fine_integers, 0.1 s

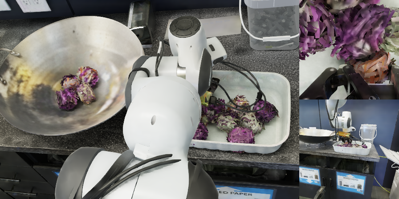R 816 -30 22, 23 4 -97, 23 97 10, 48. Camera 158 -196 873, 56 29 -78, 20 -96 -21
81629,-2998,2236,3525,28883,1060,4848

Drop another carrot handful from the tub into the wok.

81410,-3076,2396,3506,28938,1065,802
